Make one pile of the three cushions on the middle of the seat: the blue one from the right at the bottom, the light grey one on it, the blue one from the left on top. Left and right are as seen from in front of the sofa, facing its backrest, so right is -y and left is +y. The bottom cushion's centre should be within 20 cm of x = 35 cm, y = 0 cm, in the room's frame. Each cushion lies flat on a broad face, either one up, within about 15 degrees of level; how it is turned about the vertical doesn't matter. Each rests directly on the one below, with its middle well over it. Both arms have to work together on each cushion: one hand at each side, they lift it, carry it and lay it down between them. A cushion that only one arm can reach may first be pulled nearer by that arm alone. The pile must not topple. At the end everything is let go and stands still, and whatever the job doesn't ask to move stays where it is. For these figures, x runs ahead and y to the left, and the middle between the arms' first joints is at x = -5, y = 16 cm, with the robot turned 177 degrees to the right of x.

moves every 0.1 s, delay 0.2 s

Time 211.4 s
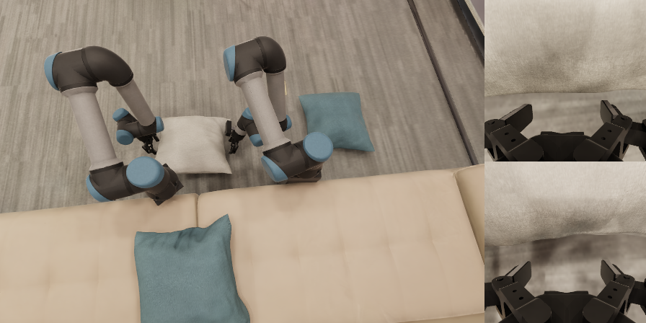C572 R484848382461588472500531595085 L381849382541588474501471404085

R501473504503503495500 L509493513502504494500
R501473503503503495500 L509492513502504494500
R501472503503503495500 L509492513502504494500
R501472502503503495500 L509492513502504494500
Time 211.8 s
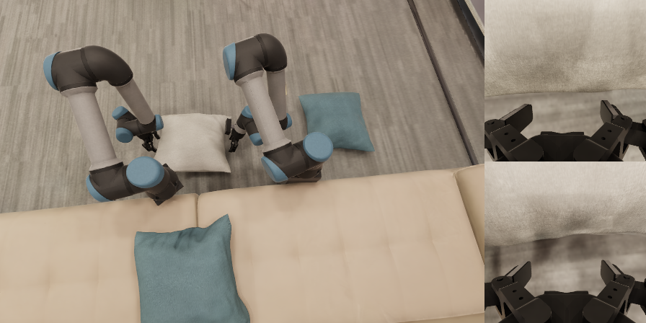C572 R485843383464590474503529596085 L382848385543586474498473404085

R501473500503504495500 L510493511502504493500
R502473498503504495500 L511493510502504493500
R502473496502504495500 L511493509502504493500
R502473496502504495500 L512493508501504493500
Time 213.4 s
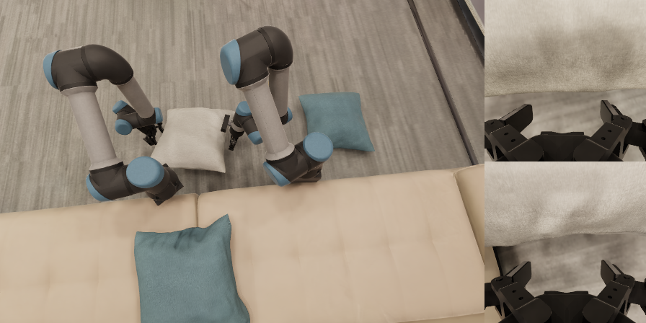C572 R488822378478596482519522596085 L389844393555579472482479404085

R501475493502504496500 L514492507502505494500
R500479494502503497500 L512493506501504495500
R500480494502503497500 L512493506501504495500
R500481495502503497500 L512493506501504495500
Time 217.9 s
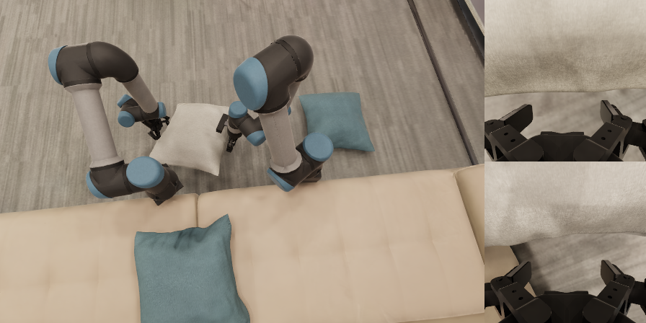C572 R491803370491599489534514593085 L399838398562571468467487406085

R502478491503505497500 L519487507502505495500
R502477490503505497500 L520486507502506495500
R502477490503505496500 L520486507502506495500
R502476490503505496500 L520486507502506495500
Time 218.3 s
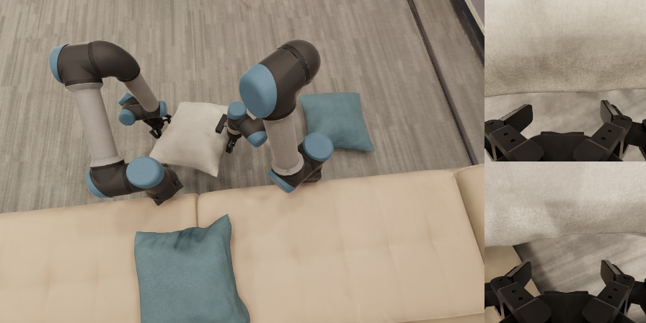C572 R492798368494599491537511592085 L402836400564570467464490407085

R501481493503504497500 L517489505502505496500
R501481492503504498500 L517488505502505496500
R502481492503505498500 L518487505502505496500
R502480491503505498500 L520486506502505496500
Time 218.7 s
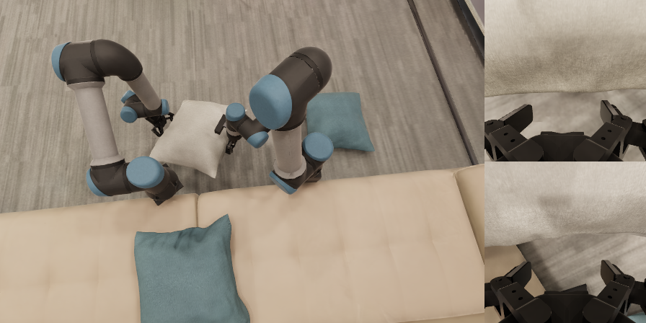C572 R493794365497600492541508591085 L405834401564568466460492409085

R503479489503506498500 L521484506502506496500
R503478489504506498500 L522484506502506496500
R504478488504506497500 L523483506502506496500
R504478488504506497500 L523483506502506496500
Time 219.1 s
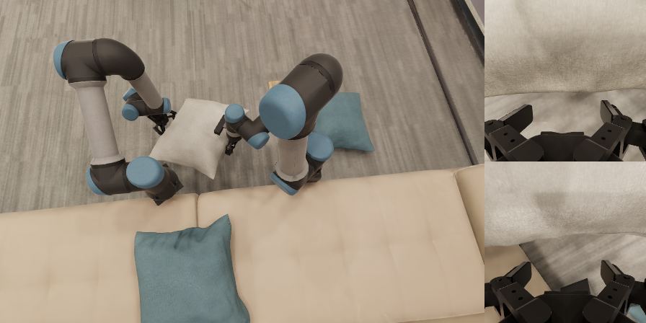C572 R494790362499600494545506589085 L409831403565567464456495410085

R504478488504506497500 L523483505502506495500
R503482491503504498500 L519486503501505496500
R502483491503504499500 L519486503501505497500
R502483491503504499500 L519485503502505497500
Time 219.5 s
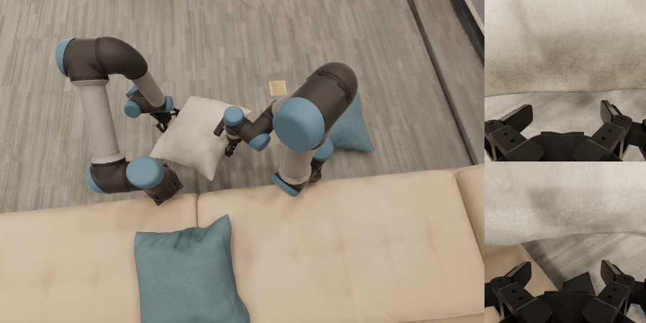C572 R496785359502600497549502587085 L414828404565566463452498412085

R503483489503505499500 L520484504502506497500
R503482488503506499500 L521483504502506497500
R504482487503506499500 L522482503502506497500
R504482487503506499500 L523482503502506498500
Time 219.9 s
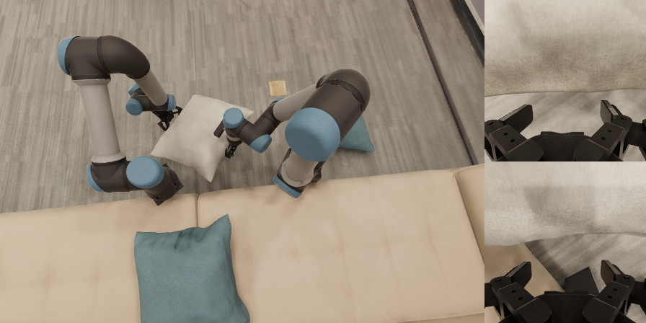C572 R497781356503600498552500585085 L417825405565565461448501414085

R504482487503506499500 L523482502502506498500
R504481487503506499500 L523482502502507498500
R503485490503505499500 L519485501502506498500
R503485490503505499500 L518485501501506498500
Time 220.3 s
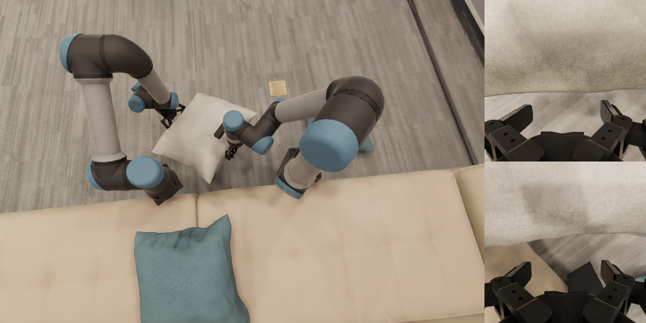C572 R498778353505600500557498582085 L422821406564565460444503417085

R503486489503505500500 L518484500501505498500
R503485488503505500500 L520483500501506499500
R503485487503505500500 L521482500502506499500
R503485486503506500500 L521481499502506499500
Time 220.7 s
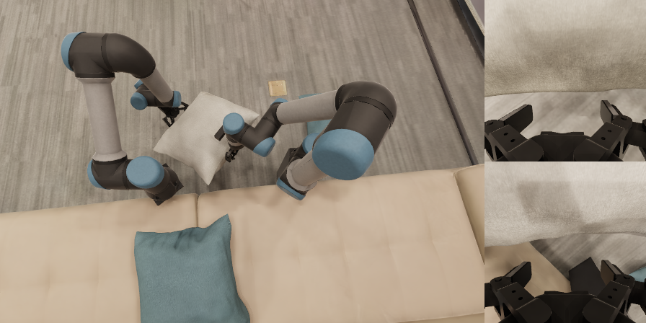C572 R499775350506600501560495580085 L426818407563565458441505420085

R504485486503506500500 L522481499502506499500
R504484486503506500500 L522481499502506499500
R504484486503506500500 L522481499502506499500
R502487489503505500500 L518484498501505499500
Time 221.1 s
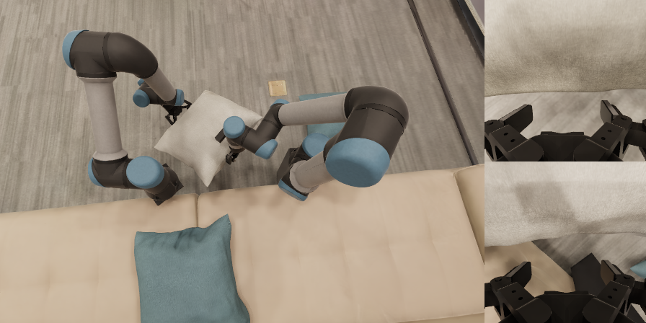C572 R500772346507600503563494577085 L430815407561566456437507422085

R502488489503505501500 L517484498501506499500
R502488488503505501500 L517483497501506500500
R502488486503505502500 L518482496501506500500
R503487485503505502500 L519481495502506500500
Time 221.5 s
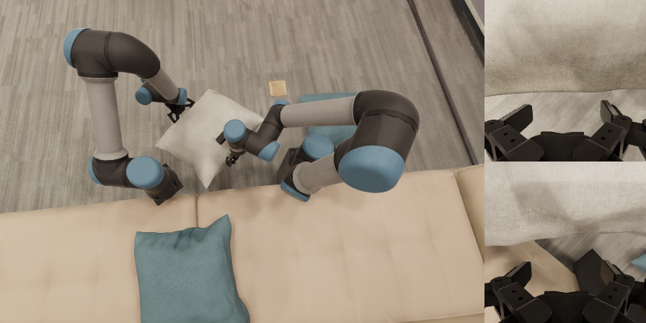C572 R501769343507600504567492574085 L434811408560566455434508425085

R503487484503506502500 L520480495502506501500
R503487484503506502500 L520480495502507501500
R503487484503506501500 L520480495501507501500
R503487484503506501500 L520480495501507501500
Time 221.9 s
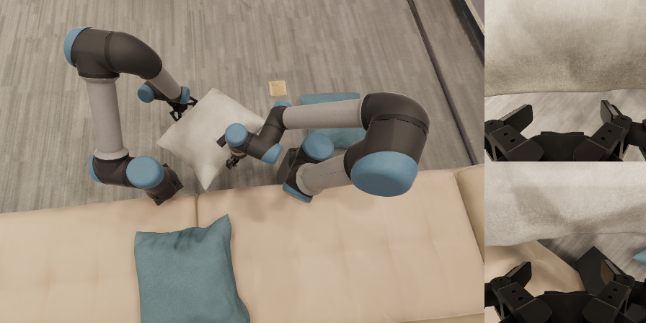C572 R502766338507600505570491571085 L438807407557567453431509429085

R502489487502505501500 L516484495501505500500
R502490487502505502500 L516484494501505501500
R502490486502505502500 L516484492501505501500
R502490484503505503500 L516482492501506502500
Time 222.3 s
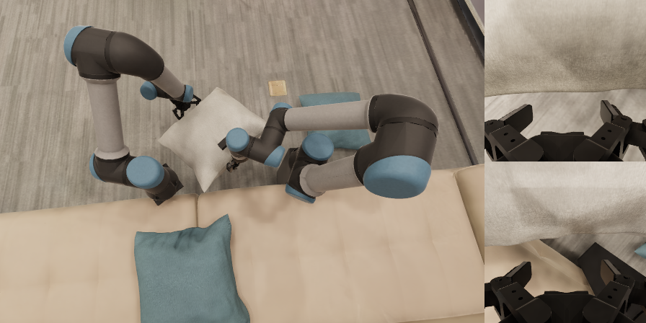C572 R503764335507600506573491568085 L441804407555568452428510432085

R502490483503506503500 L517481491501506502500
R502490482503506503500 L517480490501506502500
R502490482503506503500 L518480490501506502500
R502490482503506503500 L518480490501506502500
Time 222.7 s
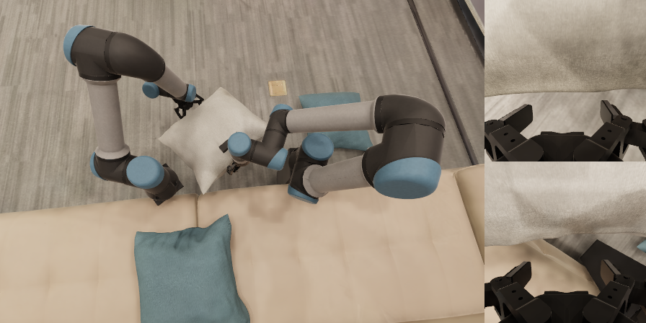C572 R504762330505600508576491564085 L445800406551570450424510435085

R502490482503506503500 L518480490501506503500
R501491486502505503500 L514483491501505502500
R502492486502504503500 L514483490501505503500
R502492486502504504500 L513483489501505503500
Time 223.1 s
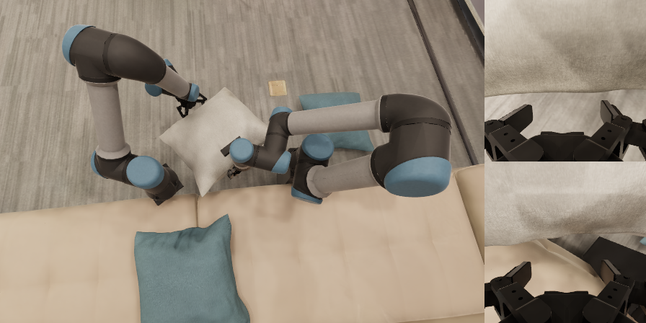C572 R505761326504599509579491560085 L449795404548572449421509439085

R502492484503504504500 L514482488501505503500
R502492483503505504500 L515481487501506503500
R502492482503505504500 L515480487501506503500
R502492481503505504500 L515480486501506504500
